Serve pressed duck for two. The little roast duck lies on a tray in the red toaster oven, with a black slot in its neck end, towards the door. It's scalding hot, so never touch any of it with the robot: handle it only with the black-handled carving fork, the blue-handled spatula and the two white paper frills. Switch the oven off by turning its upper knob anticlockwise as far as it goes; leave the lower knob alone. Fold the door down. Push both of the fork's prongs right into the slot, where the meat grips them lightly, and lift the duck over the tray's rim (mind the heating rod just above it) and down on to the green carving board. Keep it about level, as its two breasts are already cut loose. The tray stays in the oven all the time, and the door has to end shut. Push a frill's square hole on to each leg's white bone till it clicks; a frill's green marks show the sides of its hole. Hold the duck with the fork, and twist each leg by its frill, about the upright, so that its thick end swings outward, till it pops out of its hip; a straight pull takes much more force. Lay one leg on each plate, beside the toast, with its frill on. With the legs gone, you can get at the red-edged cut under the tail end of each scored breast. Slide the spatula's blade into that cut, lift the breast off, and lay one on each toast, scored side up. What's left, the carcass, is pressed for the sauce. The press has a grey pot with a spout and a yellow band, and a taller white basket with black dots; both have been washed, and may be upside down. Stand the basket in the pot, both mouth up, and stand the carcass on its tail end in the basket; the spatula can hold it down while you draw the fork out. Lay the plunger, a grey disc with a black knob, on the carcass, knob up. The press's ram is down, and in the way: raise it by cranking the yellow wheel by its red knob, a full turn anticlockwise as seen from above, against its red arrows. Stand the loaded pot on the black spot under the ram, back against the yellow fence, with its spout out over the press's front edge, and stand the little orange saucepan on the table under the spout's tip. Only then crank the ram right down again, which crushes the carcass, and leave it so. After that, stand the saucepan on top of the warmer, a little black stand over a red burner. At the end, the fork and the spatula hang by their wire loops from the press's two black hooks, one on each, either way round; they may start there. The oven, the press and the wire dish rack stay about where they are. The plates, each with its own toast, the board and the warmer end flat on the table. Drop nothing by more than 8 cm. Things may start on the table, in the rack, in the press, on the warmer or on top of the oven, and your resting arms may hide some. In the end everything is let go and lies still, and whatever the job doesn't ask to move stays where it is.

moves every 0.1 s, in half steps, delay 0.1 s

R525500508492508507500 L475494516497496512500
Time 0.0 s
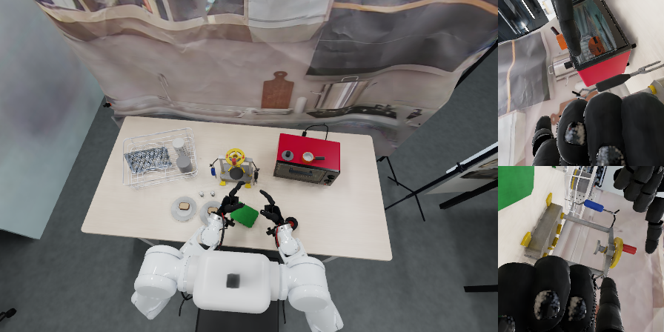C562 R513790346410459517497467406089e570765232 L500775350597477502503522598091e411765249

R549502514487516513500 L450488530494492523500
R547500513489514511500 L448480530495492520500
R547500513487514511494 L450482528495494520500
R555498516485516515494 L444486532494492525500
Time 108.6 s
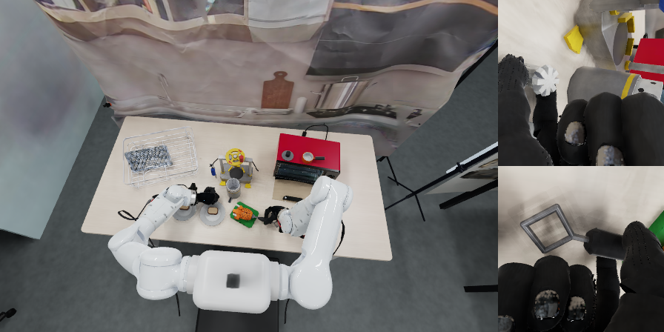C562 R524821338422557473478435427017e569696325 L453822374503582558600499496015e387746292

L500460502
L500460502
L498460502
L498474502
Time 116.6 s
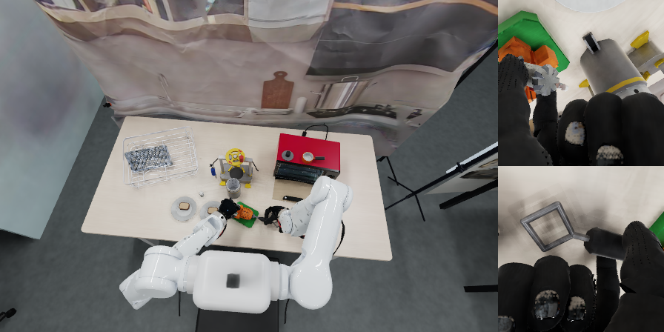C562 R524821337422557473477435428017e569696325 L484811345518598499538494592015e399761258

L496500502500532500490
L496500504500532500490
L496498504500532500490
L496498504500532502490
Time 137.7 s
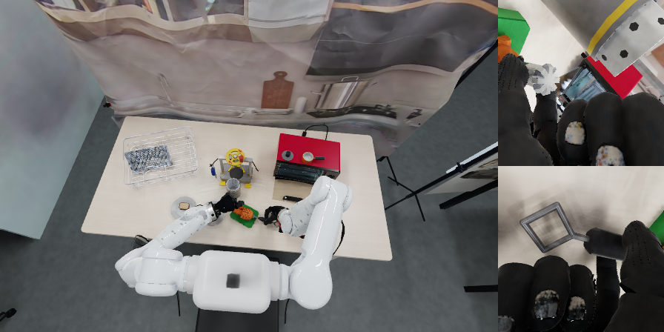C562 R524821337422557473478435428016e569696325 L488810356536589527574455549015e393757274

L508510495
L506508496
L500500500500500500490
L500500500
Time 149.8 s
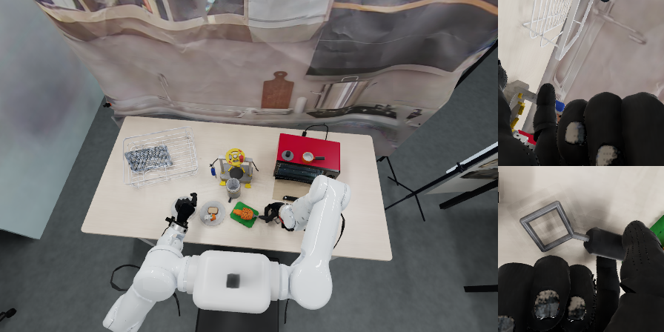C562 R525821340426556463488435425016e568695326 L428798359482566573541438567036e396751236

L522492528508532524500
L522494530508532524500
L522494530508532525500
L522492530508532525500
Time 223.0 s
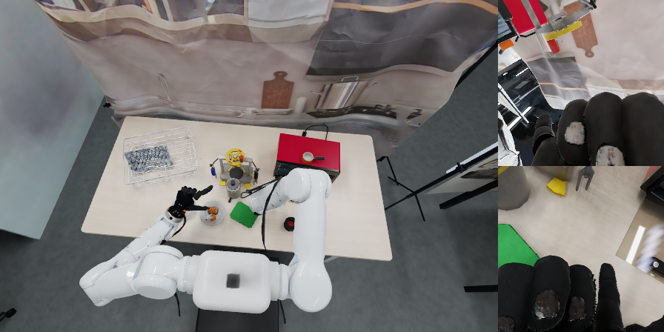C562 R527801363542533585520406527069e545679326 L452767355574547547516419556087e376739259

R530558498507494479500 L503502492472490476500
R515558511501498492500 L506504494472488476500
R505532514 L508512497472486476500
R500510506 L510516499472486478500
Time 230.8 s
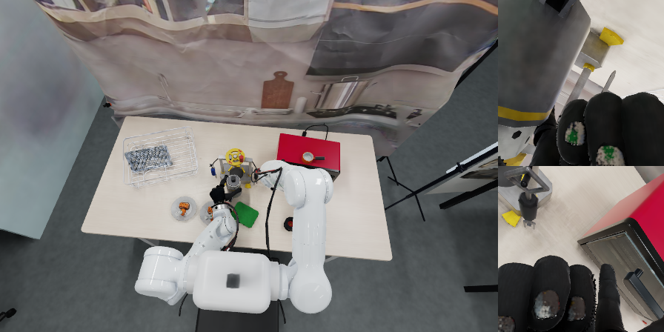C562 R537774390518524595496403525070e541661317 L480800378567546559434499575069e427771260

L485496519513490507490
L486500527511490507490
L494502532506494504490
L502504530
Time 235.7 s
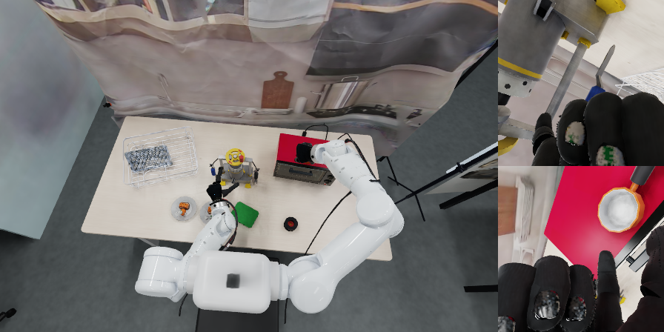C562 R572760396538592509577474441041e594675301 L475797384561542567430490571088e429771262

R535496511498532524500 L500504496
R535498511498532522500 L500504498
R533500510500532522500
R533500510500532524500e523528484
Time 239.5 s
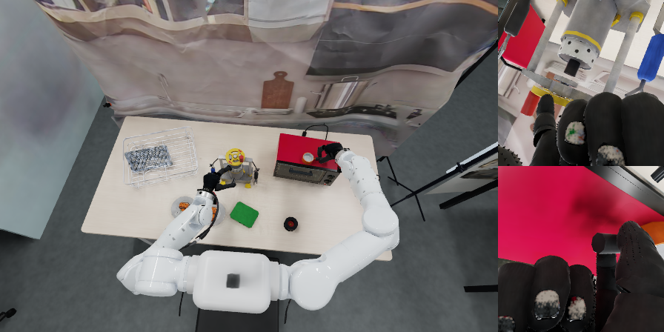C562 R589771402439579492483477404011e604696297 L480772376583552520480494598058e395759270

R500462502502500500492 L511442537498536506490
R500460504 L509446543498538506493
R500474502 L510448553498538504495
R500490502 L506456560498532504500
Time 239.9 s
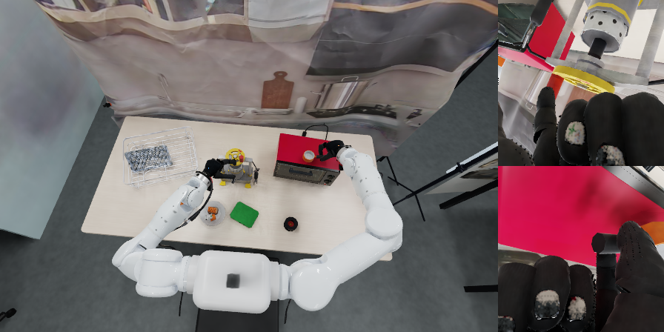C562 R589765402439579492484478404011e605694295 L483762382583555494509497600044e391753284

L505470542500520502500
L507486536500512502500
L508496533498512502500
L509492535498510500500
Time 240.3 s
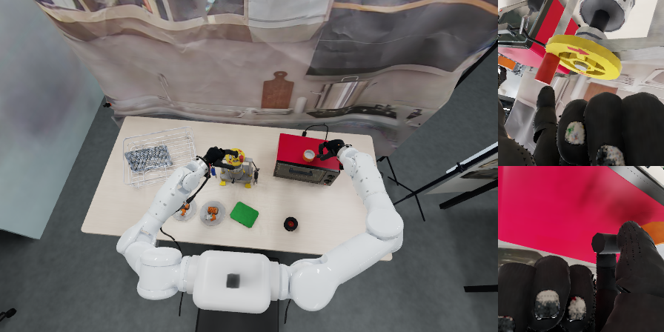C562 R589764402439579492484478404011e605693295 L484758391580557482523499597042e394750295

L506494530500508500500
L506494524500506500500
L505496520500506500500
L507494516
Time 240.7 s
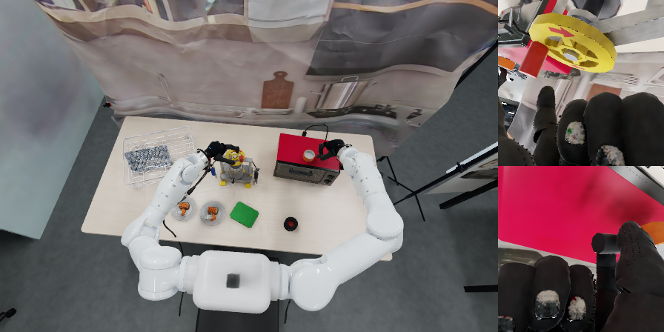C562 R589764402439579492484478404011e605693295 L484758396578558477529499596042e397749302

L505496514498504498500
L507496514498506498500
L505494516
L505494510
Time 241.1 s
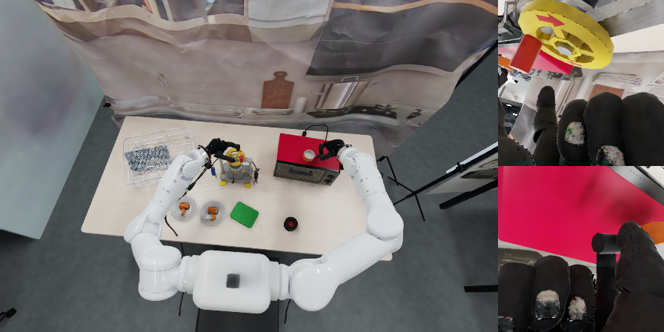C562 R589764402439579492484478404011e605693295 L485757399578558474531500595042e399748305

L504496502
L506496498
L504496498
L504496498
L504496498
L504496498
L504496498
L504496500
L504498500
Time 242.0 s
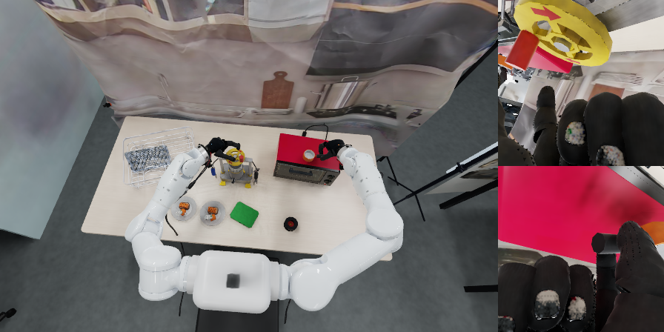C562 R589764402439579492484478404011e605693295 L485757400578557474532500595042e400748306

hold
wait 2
R480498477500502500492
R461498457500506500492
R442496442
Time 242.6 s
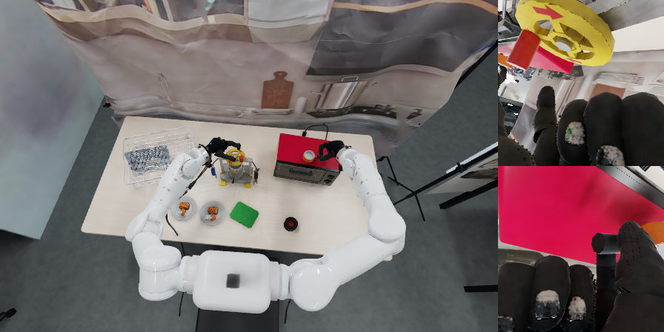C562 R588764400439579494481478404011e606693292 L485757400578557474532500595042e400748306

R457496461
R459496463498502502492
R454498453
R442498442500502500492
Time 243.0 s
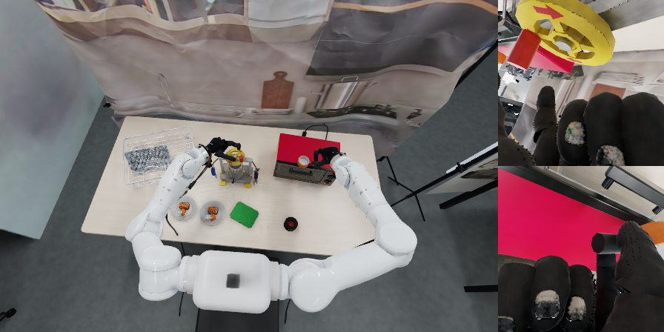C562 R580764392439579496478478405011e610693283 L485757400578557474532500595042e400748306

R459496463
R457498463500502502492
R452500453
R440502442498502502492
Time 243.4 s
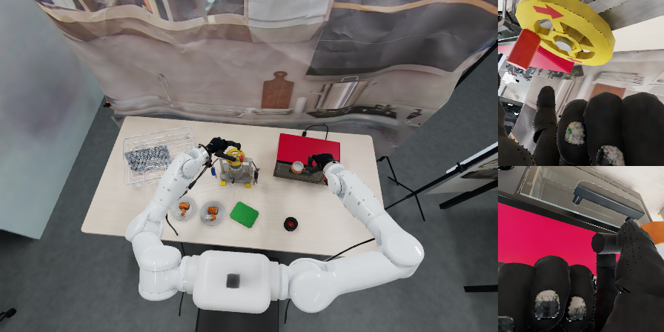C562 R572764383439579498475478406011e613694276 L485757400578557474532500595042e400748306

R459498465
R456506471500502500492
R448516468500506498492e504516494
R433522457498504500492e502516498
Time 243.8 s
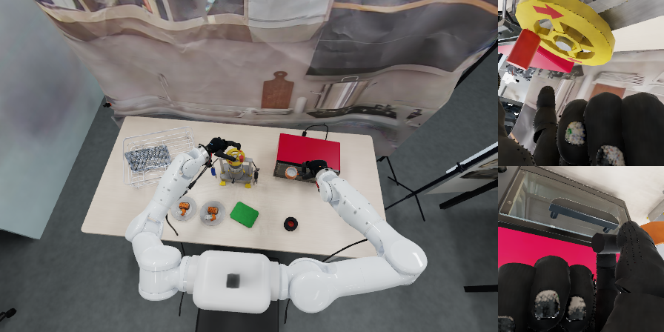C562 R564765376439579500471478407011e614696273 L485757400578557474532500595042e400748306

R431528465498504502492
R432534475500504502492
R432540477500504500492
R437544483498504500492
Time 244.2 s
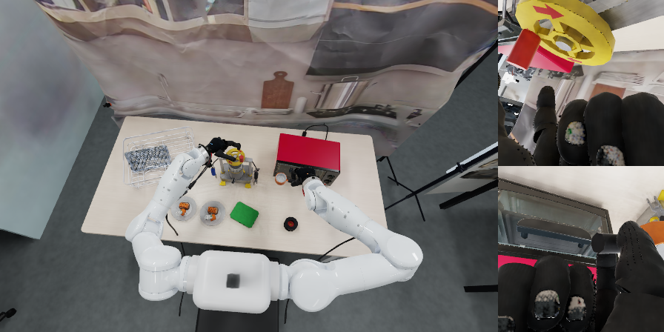C562 R552771371439579504466478408011e613698277 L485757400578557474532500595042e400748306

R437546489498504500492
R439546492498504500492
R437548491498504500492
R439548492500504500492
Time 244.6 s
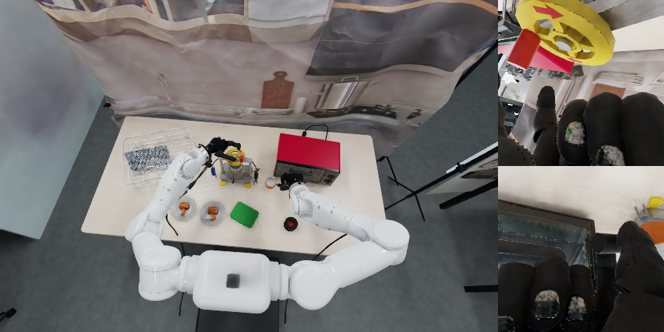C562 R541779369439579506463477410011e610699287 L485757400578557474532500595042e400748306

R443548494500504500492
R446548496500506500492
R444548498498506500492
R444546498498506500492
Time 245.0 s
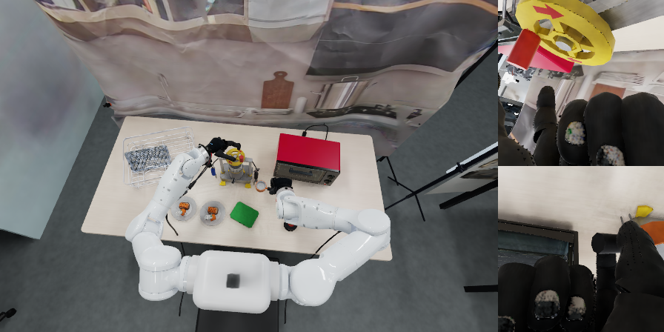C562 R528790368440579508458477412011e602708300 L485757400578557474532500595042e400748306

R446546500500506500492
R444548498500508500492
R446548498500508500492
R446546498500504500492
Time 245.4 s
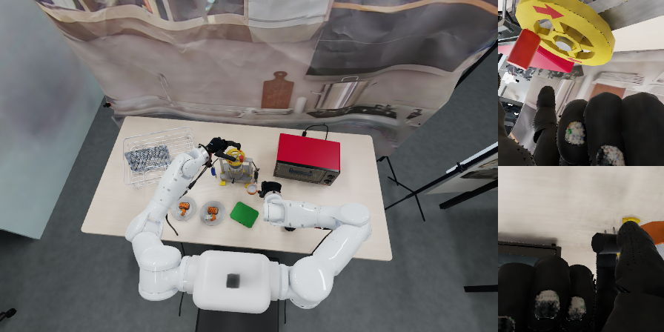C562 R518798367440579511454477414011e594717307 L485757400578557474532500595042e400748306

R448550498500506500492
R448548498500506498492e435532537
R446548502500506498492e432534531
R446546508502506500492
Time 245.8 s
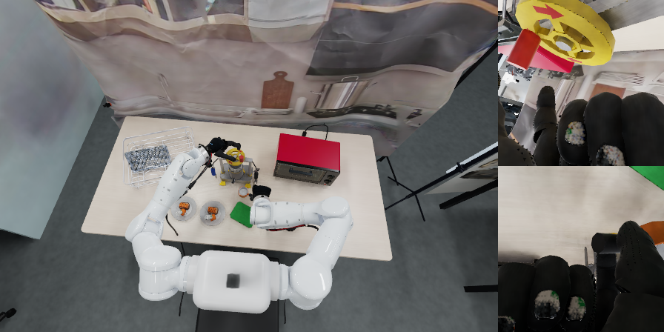C562 R506809367441579513450477417011e580724316 L485757400578557474532500595042e400748306

R454542505500506500492
R463530517
R472518530e450490526
R480512532e452478528
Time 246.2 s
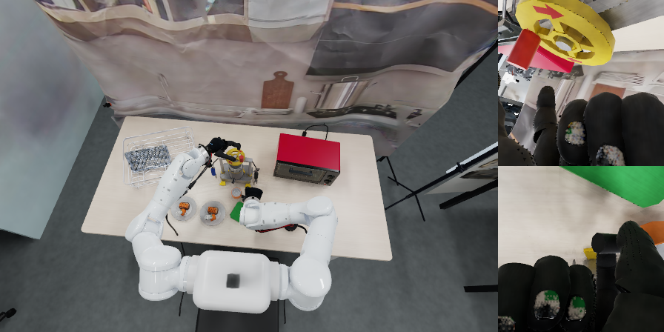C562 R496816368441579514447476419011e570731319 L485757400578557474532500595042e400748306

R490504525
R496502522
R493502521
R493500521e465472519
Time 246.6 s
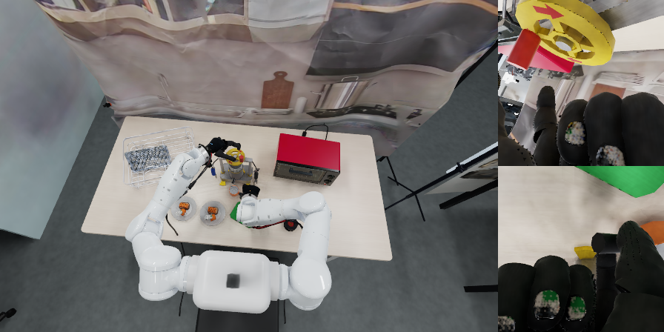C562 R494818372441579515447476418011e563728323 L485757400578557474532500595042e400748306

R493500519e463466521
R496496522
R497500520
R495502516
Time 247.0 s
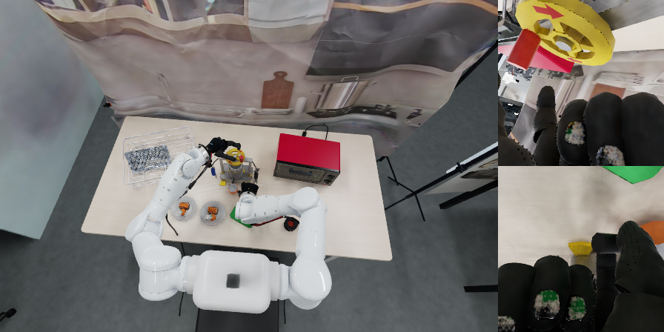C562 R492818375441579515447476418011e558724325 L485757400578557474532500595042e400748306

R497500512e477482510
R500498506e483482509
R503494508
R502498504
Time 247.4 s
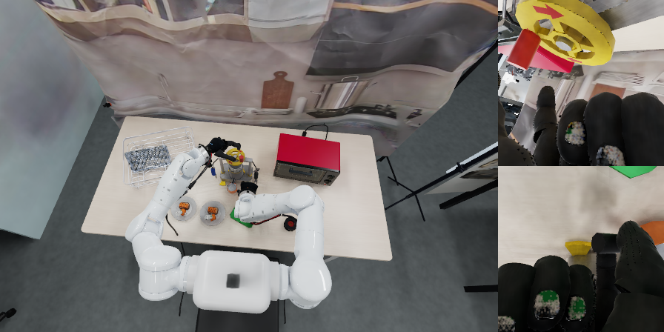C562 R491819376441579515447476418011e555722327 L485757400578557474532500595042e400748306

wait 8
R501502508
R501504512498502502492
R501508510
R500508506e480486507
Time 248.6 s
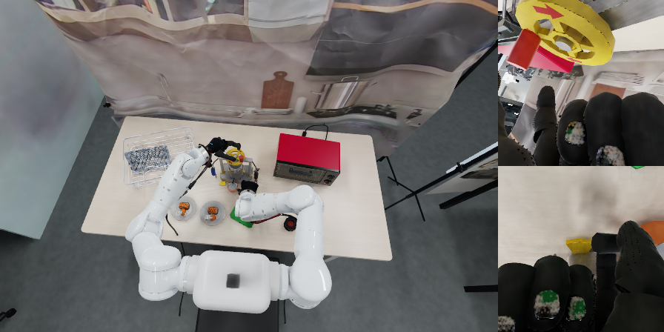C562 R492819378441579515447476419011e555722327 L485757400578557474532500595042e400748306

R498512502e476486508
R500508504
R502510502
R500512498
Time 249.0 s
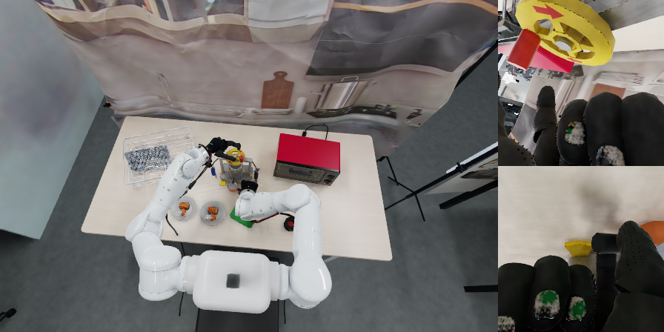C562 R492820379440579516447476419011e552720327 L485757400578557474532500595042e400748306

R500510494
R500500500500500500492
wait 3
R500502498500500500514 L526512494
R500500498500500500508 L547524487
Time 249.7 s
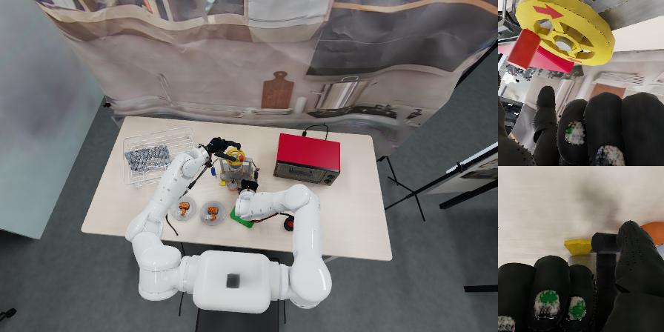C562 R492821380440579516447476419011e551721327 L486757400578557474532500595042e400748306

L541522485
R500500498500500500516 L527518490
R500500496500500500517e488488505 L525518492
R508490493498500500509e496476506 L518514493500502500460
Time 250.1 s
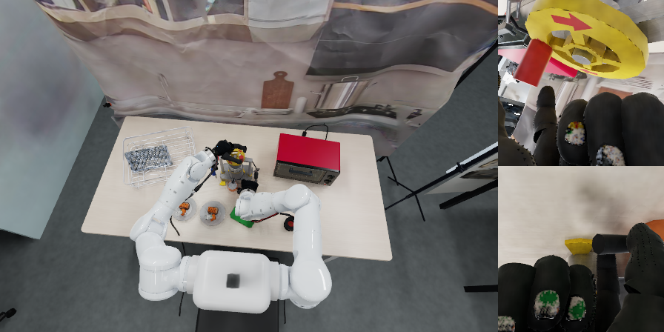C562 R492821380440579517446477419026e552720328 L493761398578557474532500595042e403750306

R511480491 L506506496500502502460
R515480491 L498502502500500502489
R507490491 L496502502500498500489
R506492494 L496502502500498500489
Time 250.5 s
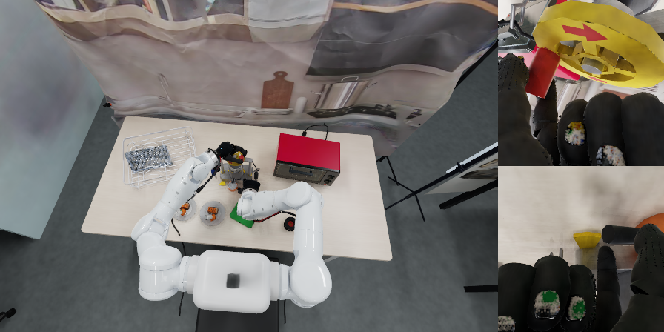C562 R495817379440579516446476419030e553716328 L495762397577557473533500594015e404751306

R506490494
R508490493e500480504
R507490491e498478504
R505488492
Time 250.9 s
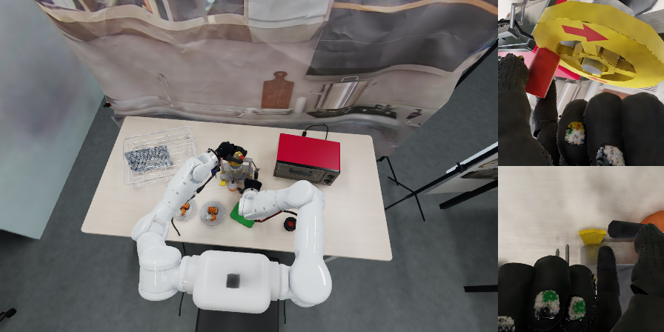C562 R496816379440579516446476419030e554714329 L495762397578557473533499594015e404751306

R505490492
R504496494
R500500496
R498502496
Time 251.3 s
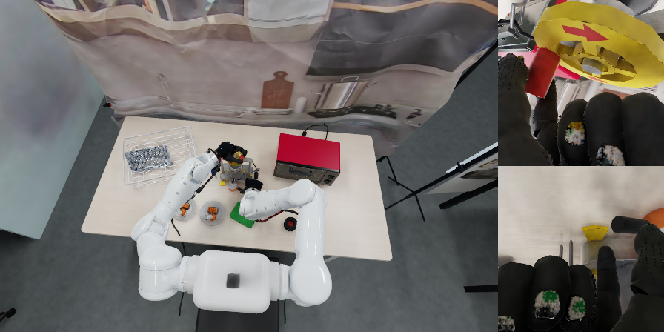C562 R497814378440579516447476419030e555711329 L495762397578557473533499594015e404751306

R500502496
R500500496
R498500496
R498502496
R498502494
R498502494
R498502494
R498502494
R498502494
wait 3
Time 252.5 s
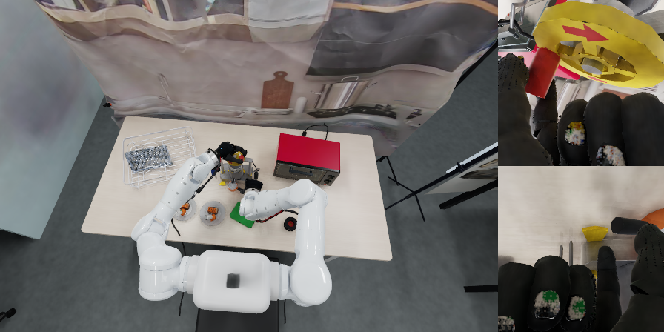C562 R497814378440579516447476419030e555711329 L495762397578557473533499595015e404751305

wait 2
L487502489
L478502476
L468502476
L465502483
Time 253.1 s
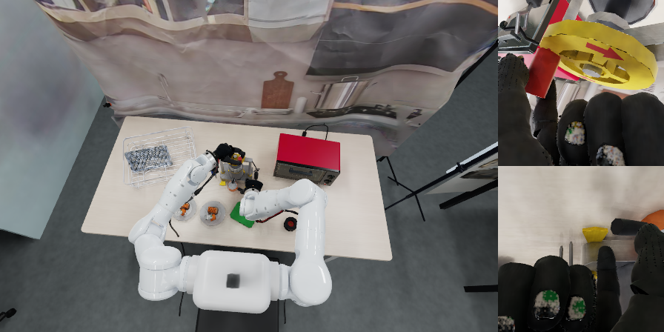C562 R497814378440579516447476419030e555711329 L492762395578557474532499595015e401751303

L461502493
L460502499
L461502509
L463502517
